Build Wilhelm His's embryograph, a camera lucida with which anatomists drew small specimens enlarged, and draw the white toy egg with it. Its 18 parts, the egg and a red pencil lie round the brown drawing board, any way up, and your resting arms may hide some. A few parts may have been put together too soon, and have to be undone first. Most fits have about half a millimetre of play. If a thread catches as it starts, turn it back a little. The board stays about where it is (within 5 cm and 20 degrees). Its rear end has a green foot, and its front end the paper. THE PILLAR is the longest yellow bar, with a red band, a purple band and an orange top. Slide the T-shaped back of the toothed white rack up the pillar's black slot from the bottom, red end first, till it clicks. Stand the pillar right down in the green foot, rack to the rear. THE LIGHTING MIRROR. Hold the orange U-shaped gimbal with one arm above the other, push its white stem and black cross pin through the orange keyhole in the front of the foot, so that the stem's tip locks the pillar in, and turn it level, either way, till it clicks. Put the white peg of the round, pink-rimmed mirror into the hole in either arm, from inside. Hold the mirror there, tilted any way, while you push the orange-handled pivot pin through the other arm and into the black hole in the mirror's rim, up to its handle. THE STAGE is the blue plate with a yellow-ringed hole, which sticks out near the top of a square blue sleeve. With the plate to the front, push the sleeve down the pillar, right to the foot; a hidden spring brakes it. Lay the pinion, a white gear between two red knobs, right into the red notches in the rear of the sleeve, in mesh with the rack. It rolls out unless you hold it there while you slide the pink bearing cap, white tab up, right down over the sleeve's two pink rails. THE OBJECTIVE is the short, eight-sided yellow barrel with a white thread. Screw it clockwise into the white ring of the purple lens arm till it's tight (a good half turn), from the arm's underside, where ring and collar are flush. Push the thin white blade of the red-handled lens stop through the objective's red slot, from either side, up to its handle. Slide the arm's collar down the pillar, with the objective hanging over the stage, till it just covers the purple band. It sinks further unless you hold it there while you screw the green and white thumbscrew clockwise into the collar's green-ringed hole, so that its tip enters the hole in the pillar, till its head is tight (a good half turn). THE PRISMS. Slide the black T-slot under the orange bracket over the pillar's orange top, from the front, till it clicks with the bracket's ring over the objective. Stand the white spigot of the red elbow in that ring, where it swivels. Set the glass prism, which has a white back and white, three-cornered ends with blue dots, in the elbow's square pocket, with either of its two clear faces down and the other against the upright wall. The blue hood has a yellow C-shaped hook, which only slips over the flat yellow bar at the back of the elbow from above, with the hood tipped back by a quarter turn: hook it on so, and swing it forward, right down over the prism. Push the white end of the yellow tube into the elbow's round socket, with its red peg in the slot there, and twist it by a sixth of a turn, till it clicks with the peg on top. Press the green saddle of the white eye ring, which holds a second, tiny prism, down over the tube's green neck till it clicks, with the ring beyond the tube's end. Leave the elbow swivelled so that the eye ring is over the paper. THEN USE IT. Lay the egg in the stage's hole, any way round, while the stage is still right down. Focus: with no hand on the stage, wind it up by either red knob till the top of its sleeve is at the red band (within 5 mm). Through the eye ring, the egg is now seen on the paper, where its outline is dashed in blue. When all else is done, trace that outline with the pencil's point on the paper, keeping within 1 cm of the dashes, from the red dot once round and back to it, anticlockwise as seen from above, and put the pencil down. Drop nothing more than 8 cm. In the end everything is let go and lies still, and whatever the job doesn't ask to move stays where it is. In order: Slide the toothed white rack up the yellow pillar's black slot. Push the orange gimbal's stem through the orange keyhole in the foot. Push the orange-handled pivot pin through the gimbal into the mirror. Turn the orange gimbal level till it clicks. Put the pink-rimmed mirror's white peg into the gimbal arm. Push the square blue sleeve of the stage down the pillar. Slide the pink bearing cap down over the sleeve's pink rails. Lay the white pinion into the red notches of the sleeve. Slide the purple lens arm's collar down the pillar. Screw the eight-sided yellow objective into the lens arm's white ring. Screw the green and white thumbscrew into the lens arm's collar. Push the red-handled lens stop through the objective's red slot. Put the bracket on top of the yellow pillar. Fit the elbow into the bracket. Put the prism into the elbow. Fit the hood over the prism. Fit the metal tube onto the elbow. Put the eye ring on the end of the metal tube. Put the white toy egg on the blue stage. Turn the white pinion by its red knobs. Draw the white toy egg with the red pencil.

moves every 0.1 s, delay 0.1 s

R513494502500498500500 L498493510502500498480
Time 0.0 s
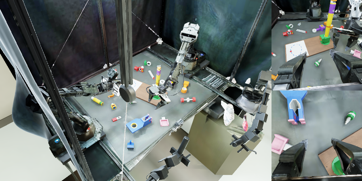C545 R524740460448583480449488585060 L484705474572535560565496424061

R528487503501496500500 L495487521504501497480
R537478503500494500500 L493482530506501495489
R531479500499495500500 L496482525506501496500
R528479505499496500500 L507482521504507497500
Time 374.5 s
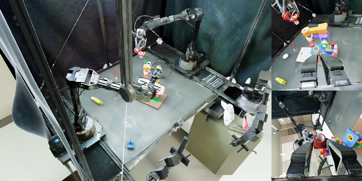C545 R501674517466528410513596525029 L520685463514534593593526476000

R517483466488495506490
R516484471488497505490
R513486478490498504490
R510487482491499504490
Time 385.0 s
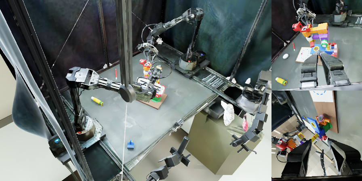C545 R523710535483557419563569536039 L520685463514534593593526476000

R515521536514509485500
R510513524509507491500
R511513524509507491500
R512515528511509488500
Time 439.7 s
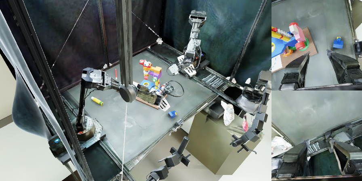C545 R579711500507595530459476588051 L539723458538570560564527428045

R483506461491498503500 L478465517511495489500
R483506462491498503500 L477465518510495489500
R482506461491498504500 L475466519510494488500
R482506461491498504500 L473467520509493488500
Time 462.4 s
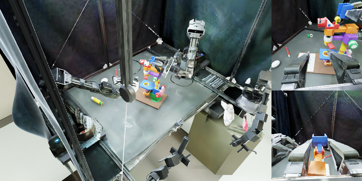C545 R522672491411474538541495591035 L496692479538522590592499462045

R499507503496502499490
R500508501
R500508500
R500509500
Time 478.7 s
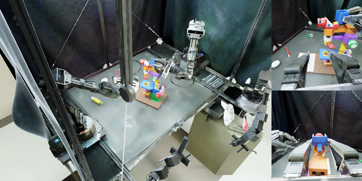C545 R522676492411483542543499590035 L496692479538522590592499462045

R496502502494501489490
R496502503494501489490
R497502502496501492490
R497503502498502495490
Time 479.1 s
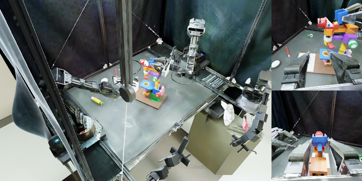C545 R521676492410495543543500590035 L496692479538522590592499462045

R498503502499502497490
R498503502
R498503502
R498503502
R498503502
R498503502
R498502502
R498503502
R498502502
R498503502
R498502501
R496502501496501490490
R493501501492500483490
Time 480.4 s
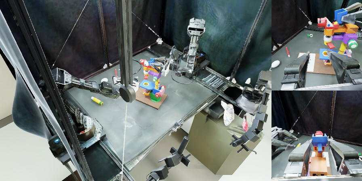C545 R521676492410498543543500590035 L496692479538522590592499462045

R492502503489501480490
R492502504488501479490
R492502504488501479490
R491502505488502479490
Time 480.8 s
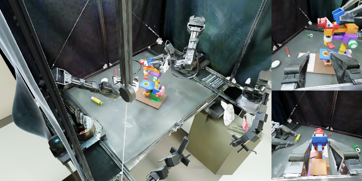C545 R519676493412522542543499590035 L496692479538522590592499462045

R491503506489502480490
R491503506489502480490
R491503507489503480490
R492503508489503480490
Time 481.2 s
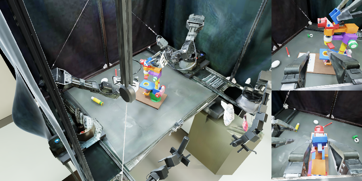C545 R518676494421548538544500590035 L496692479538522590592499462045

R492504507489503480490
R492505508490503479490
R492505508490503479490
R492505508490503480490
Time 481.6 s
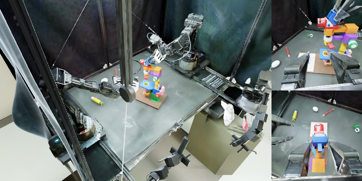C545 R516678495436571531544501590035 L496692479538522590592499462045

R493505509491503480490
R493506509491503480490
R494506508491503479490
R494506508492502479490
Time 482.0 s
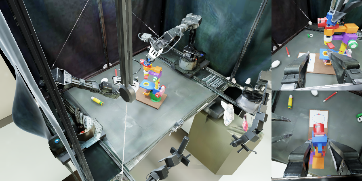C545 R515679496456587521546502589035 L496692479538522590592499462045

R496506504493501482490
R498505500493500485490
R499504497494499487490
R499503498497499492490
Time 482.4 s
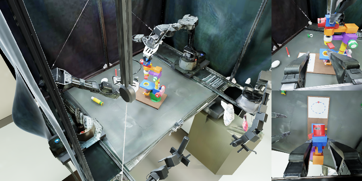C545 R515681496476596511546501589035 L496692479538522590592499462045

R499502499499500497490
R499502498
R499501498
R499501498
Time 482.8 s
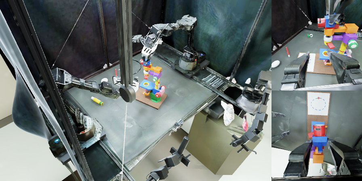C545 R514681496480598509546501589035 L496692479538522590592499462045

hold
hold
R499502499
R500502499
hold
R499502499
R499502499
R500502499
R500502499
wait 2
R499500500500500500514 L492505505501498508500
R499499500500500500511 L484510510501496516500
R501499500500500500509 L479513512501495520500
R501494503 L477513512500495521500
R505482502501500501500 L478514510499496521500
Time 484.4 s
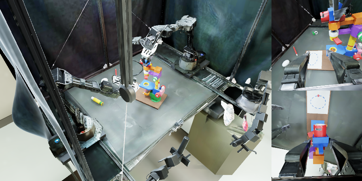C545 R515684496483598509546499589045 L491695482531527591591518464045

R507469501 L478514509499496521500
R507459498499499503500 L478514508498497521500
R505457496498499505500 L479514507497497521500
R511457502496498507500 L480513506497497519500
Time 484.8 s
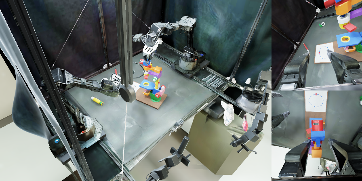C545 R518677495485598510546498589045 L484699485520534592584543466045

R516458510493497509500 L482512505497498517500
R519459514492497510500 L485509504497498513500
R523461518492497509500 L486509503497499513500
R526466520493497508500 L485508503496499513500
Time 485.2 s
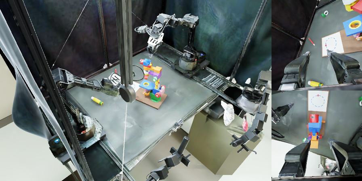C545 R523666498479598504544506590045 L478703486511540591573559465045

R525468520494497508500 L485508503496499513500
R527471522493496508500 L485509502496499513500
R528473524493496508500 L485509502496499514500
R526476523494497508500 L486509501495500512500
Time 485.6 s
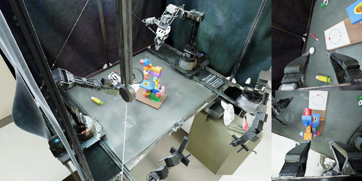C545 R532658504473596496540514591045 L473706486504545589560570462045

R527479524494497508500 L485509501495500512500
R528483525494497508500 L486509501494500513500
R526484525494497508500 L486509500495500512500
R526487525493497507500 L487509500494500512500
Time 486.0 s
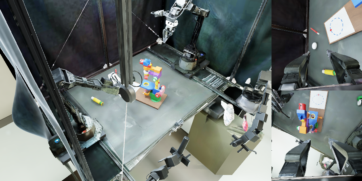C545 R542653512467594488535524591045 L469709487497551586546577456045

R527491527493497507500 L486509499494501513500
R525493525494497507500 L486509499494501512500
R525497525494496507500 L487509499494501511500
R526501525494496507500 L486510498493501512500
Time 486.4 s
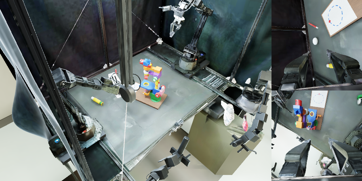C545 R553650521461590480530533589045 L465712486491555583531581450045

R524502525494497507500 L486509498493501512500
R523507524494496507500 L487510497492501511500
R522510525494497506500 L487510496491502511500
R521511525495497506500 L488509497492502510500
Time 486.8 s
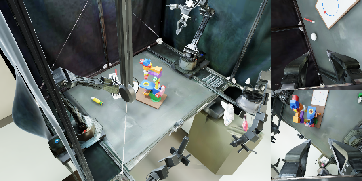C545 R563652531456585470524543587045 L460715485484560578516580442045

R512507515497498504500 L486510496491503512500
R503502506 L484512495489504515500
R497499500 L483513493487505515500
R496498499 L484514492486505515500
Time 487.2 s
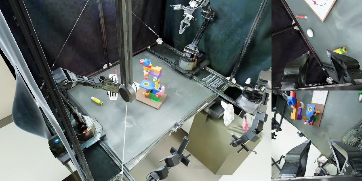C545 R568655536455582465520547586045 L456718484478566572498573432045

R495498500 L484513491486505514500
R495498500 L485513491485506513500
R495499500 L486513490485506512500
R497499499 L486513490485506512500
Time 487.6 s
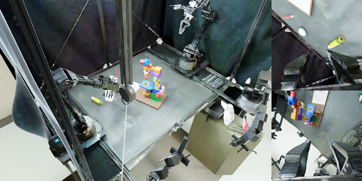C545 R568655536454582465520547586045 L451722481471573562478558422045

R498500499 L487513489484508511500
L487513488484508511500
L488514488483508510500
L488515488483508509500
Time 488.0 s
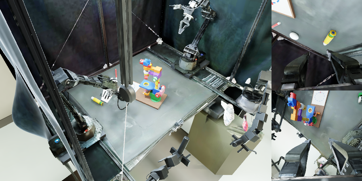C545 R567655536454582466520547586045 L447726478466579551460537416045

L489517489483509507500
L490518490484509506500
R500498500 L492514492489505504500
R500498500 L492513494493502502500
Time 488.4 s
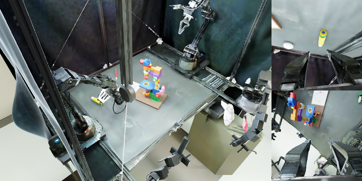C545 R567655536454582467520547586045 L445730475463584540447517417045

L492514496495502502500
L492514496495501502500
L492512497496501502500
L493511497496501501500
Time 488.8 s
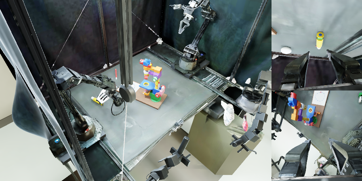C545 R567654536454582466520547586045 L443734475463585537444511418045

L493511497496502501500
L493511497496501501500
L493510496497501501500
L495506497
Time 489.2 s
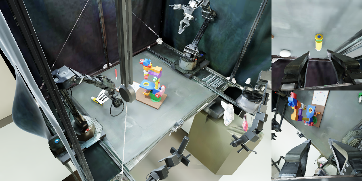C545 R567654536454582466520547586045 L442737475463586535441507419045

L495505496
L496504497
L496503496
L496503497
L497503497
L497502497
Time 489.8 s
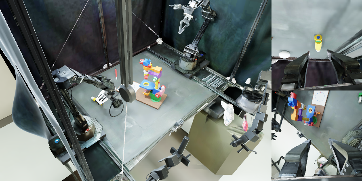C545 R567654536454582466520547586045 L441737475462586535441507420045

L498502498
hold
hold
hold
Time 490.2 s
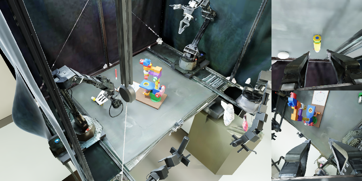C545 R567654536454582466520547586045 L441738474462586534441506419045

hold
L507496493507497499500
L513492485513494498500
L516490485516492496500
L512491488516490495500
L506493492516487494500
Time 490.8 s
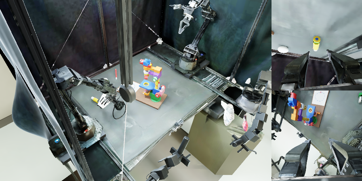C545 R567654536454582466520547586045 L444736470461582542451520415045

L505494493516487493500
L505495494515488492500
L504495495515487493500
L504496496514486492500
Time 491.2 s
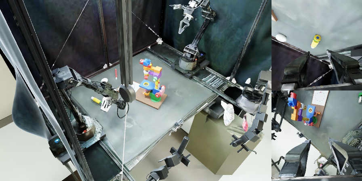C545 R567654536454582466520547586045 L445734467460577550470540414045

L504496497514487492500
L504497498514487492500
L503497498514486492500
L503498499514486492500
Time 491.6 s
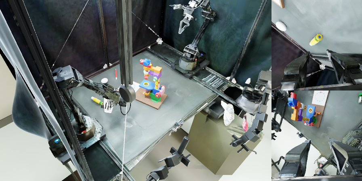C545 R567654536454582466520547586045 L445734466458572555492557418045

L504498500514486492500
L505498500514487491500
L506497501514487490500
L507497502514487490500
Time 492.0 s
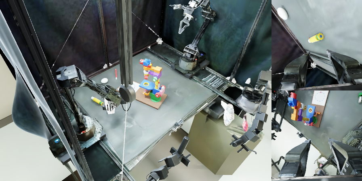C545 R567654536454582466520547586045 L445734465454568558513569429045

L507497502514486490500
L508498503515486490500
L508498503515486490500
L508499503515486490500
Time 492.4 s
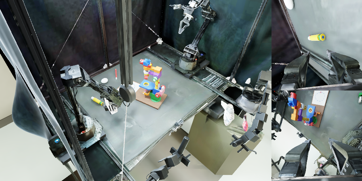C545 R567654536454582466520547586045 L445734465450563559534577446045

L508498503515486490500
L508499503515487491500
L507499504515487491500
L506500504515487491500
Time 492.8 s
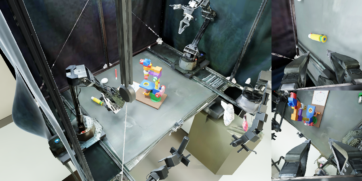C545 R567654536454582466520547586045 L445735466445559560550580467045

L506500504515486490500
L505500504516486490500
L505500504516486491500
L504501505516486491500
